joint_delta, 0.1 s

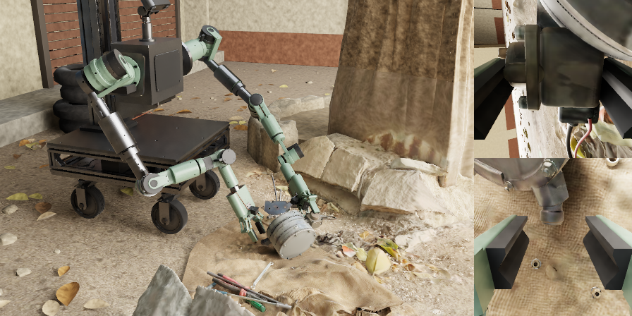R joints 123 -91 -123 -78 3 80 65, 466 -143 66, 48 -1 -88, -23 -97 -12, 43. L joints 29 98 34 -16 101 27 -125, 665 -87 145, 58 -74 -35, -25 25 -94, 58. Camera 941 -1674 962, -32 88 -34, 94 34 0

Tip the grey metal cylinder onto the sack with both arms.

R511491492543493474514501 L500500500500501500500480
